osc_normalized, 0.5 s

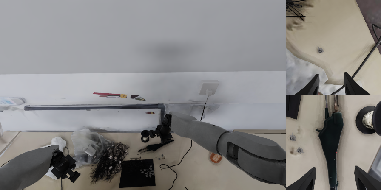R 671 -43 86, -2 24 -97, 94 34 7, 55. L 455 473 92, 1 0 -100, -84 54 -1, 36. Base. Camera 157 61 926, 75 1 -66, 1 -100 -1

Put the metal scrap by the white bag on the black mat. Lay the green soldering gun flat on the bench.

[0.000, 0.000, 0.000, 0.000, 0.000, 0.000, -0.22, 0.056, -0.051, -0.027, 0.136, -0.112, -0.530, 0.23, 0.000, 0.000, 0.000]
